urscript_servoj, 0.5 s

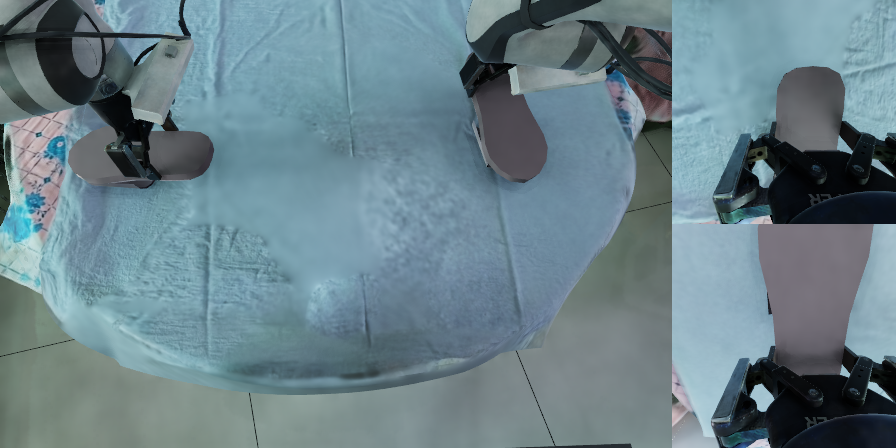R joints 3 29 -3 -114 9 154 -18, 651 -303 59, 17 4 -99, -19 98 1, 88. L joints 10 16 -13 -132 -10 145 -74, 513 255 67, -5 -17 -98, -99 16 2, 88. Camera 72 1 706, 44 -2 -90, -2 -100 2
servoj([0.0526, 0.5133, -0.0525, -1.9962, 0.1554, 2.6822, -0.3078]) # right
rq_move(0) # right
servoj([0.1765, 0.2756, -0.2267, -2.3062, -0.1819, 2.5297, -1.2963]) # left
rq_move(0) # left

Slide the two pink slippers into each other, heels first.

servoj([0.0299, 0.4324, -0.0354, -2.1352, 0.1779, 2.7560, -0.3467]) # right
servoj([0.2158, 0.3084, -0.2100, -2.2721, -0.1880, 2.5060, -1.2181]) # left
